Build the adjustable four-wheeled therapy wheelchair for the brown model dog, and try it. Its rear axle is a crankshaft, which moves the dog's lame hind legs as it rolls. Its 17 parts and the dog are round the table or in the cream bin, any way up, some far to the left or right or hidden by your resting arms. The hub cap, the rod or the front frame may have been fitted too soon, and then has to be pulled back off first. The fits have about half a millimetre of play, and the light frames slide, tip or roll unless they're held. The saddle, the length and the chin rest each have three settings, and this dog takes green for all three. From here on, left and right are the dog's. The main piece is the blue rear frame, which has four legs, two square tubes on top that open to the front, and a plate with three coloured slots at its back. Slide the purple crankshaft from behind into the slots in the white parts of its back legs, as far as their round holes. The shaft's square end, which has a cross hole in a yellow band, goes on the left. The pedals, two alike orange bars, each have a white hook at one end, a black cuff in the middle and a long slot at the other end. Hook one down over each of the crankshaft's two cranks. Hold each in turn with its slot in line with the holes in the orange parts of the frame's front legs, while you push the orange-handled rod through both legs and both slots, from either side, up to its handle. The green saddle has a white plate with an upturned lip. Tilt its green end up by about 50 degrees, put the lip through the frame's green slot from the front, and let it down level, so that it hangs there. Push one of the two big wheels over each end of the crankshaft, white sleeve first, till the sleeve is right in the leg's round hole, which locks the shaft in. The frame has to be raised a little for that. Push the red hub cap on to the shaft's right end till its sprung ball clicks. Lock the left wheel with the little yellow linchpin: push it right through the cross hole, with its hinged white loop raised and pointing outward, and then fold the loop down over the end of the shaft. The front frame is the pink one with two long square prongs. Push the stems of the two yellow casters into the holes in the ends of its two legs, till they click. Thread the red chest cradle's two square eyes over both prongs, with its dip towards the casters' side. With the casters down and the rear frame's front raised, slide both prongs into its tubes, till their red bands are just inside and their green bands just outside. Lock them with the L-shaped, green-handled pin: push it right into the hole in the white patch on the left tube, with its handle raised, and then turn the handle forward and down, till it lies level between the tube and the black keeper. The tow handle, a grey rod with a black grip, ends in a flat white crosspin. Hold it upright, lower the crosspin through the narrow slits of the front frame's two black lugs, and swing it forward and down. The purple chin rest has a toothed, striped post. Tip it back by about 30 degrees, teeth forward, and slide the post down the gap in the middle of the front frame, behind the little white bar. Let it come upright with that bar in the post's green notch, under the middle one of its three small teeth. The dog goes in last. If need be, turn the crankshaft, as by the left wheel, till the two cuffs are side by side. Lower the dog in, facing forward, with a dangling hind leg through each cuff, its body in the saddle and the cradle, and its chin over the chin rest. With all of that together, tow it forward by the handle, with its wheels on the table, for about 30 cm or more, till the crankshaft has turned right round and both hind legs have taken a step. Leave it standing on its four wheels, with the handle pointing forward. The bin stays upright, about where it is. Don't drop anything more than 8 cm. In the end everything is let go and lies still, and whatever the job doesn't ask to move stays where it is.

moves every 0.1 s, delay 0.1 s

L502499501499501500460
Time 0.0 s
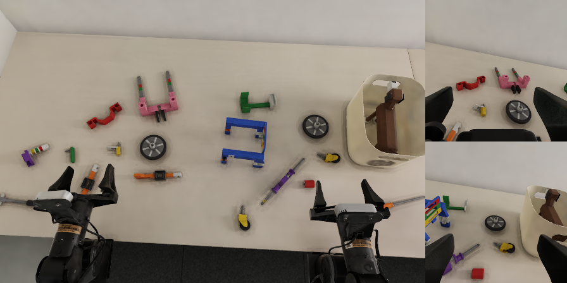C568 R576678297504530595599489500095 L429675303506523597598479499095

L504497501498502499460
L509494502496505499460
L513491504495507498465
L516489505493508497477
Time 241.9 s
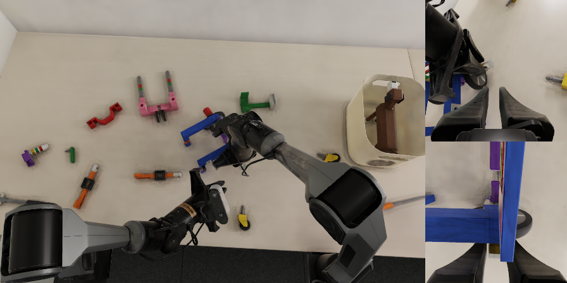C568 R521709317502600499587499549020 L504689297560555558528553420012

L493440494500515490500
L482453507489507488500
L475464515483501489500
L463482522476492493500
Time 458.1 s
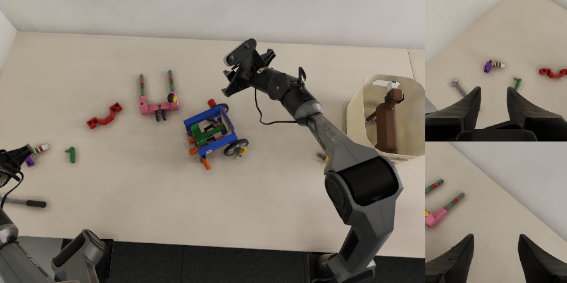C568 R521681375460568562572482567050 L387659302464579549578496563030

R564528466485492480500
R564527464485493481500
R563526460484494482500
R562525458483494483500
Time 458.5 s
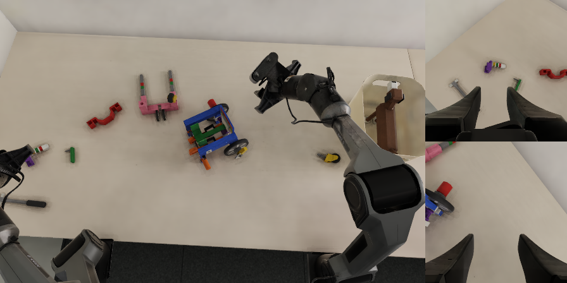C568 R543689363472584546561479576050 L387659302463579550577496563030

R561524455482495484500
R560524453482495484500
R557525450481495486500
R555527449480495486500
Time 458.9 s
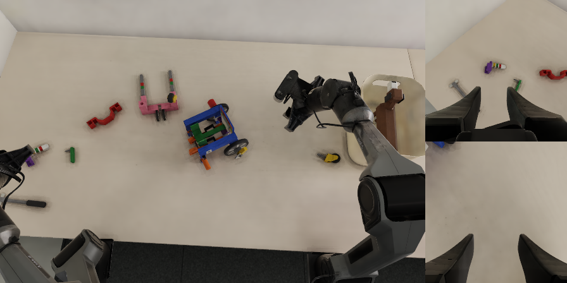C568 R563697349486595527553484583050 L387659302463578550577496563030

R551530447479495488500
R548531447479495489500
R540528452482496492500
R533525458484497494500
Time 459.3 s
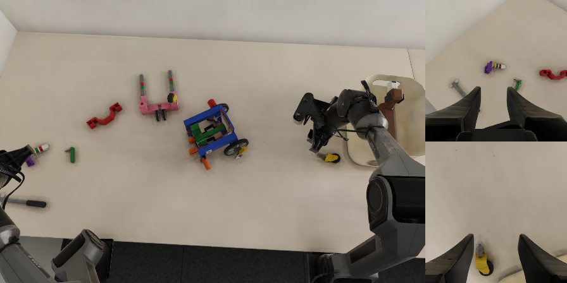C568 R579705333497600507547495588050 L387659302463578550577496563030

R519522471489498496500
R509521482493499498500
R503516489496500500500
R501510493
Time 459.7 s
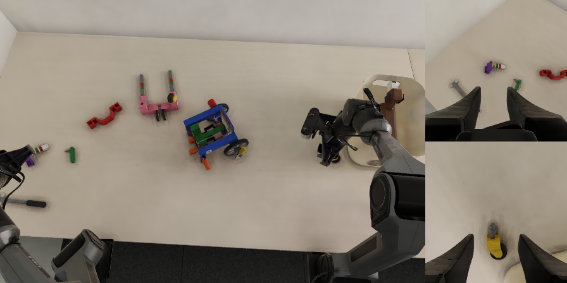C568 R583710326500600497544502590050 L387659302463578550577496563030

R501506497
R501504497
R501504497
R501504497
R500503498
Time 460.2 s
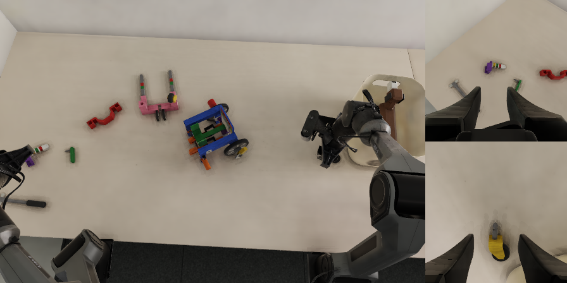C568 R584711326500600497544502590050 L387659302463578550577496563030

R500502498
hold
hold
hold
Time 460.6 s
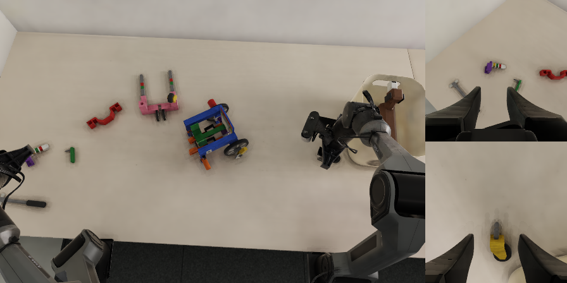C568 R584712325500600497545503589050 L387659302463578550577496563030

hold
R499503501500500500476
R500506501500500500476
R500505500499500500487
